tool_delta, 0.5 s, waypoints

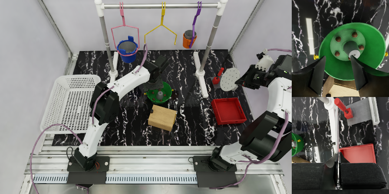R 436 646 465, -19 67 71, 93 37 -10, 3. L 26 771 509, 3 91 40, 98 -10 16, 52. Camera 850, -2 86 51, 100 2 0

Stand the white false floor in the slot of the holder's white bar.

R552554534489501472497 L509529475482505530501
